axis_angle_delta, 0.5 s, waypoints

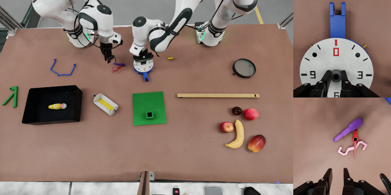R 240 -266 104, 18 -20 -96, 72 70 -1, 25. L 228 -14 56, 0 2 -100, 20 -98 -1, 24. Camera 819 26 939, -33 -2 -94, 0 100 -2

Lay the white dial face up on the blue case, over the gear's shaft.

right position: 0.0 0.0 0.0; gripper: 2.6
left position: 0.2 -0.4 -1.2; rotation: -0.92 0.19 -0.33 0.4; gripper: 0.0
